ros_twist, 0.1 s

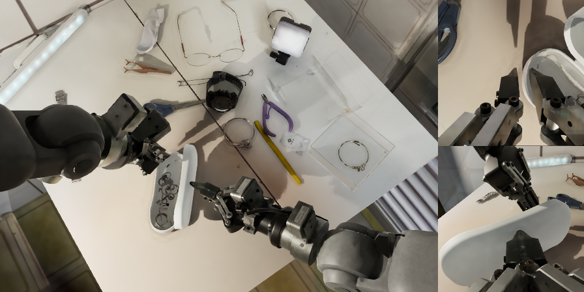R 402 8 76, 48 81 -33, 86 -51 0, 0. L 482 68 26, 31 -36 -88, -75 -66 0, 14. Camera 159 -20 841, 38 -2 -92, 1 -100 3

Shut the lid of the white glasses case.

right_twist: {linear: {x: 0.001, y: 0.024, z: -0.002}, angular: {x: -0.01, y: 0.00, z: -0.08}}
right_gripper: {position: 0.000}
left_twist: {linear: {x: 0.003, y: 0.002, z: 0.021}, angular: {x: 0.00, y: 0.03, z: 0.00}}
left_gripper: {position: 0.014}
